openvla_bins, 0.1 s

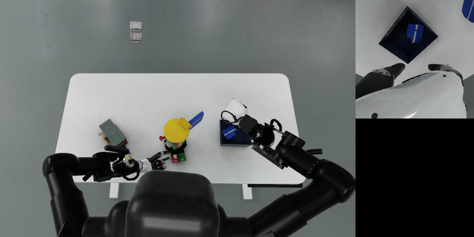R 234 2 1079, 17 27 95, -64 -70 31, 37, tips -19 114 202, -18 175 220, -32 110 174, -53 115 167, -72 125 156. L -43 166 1174, 77 -53 35, -6 48 87, 72, tips 29 100 189, 29 202 196, 39 126 149, 60 131 142, 82 135 135. Camera 1221, -2 -40 -92

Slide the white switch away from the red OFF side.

128 128 128 128 128 128 125 128 128 128 128 128 128 128 128 128 128 128 128 128 128 128 132 126 128 128 128 128 232 128 128 128 128 128 128 128 128 128 128 128 128 128 128 128
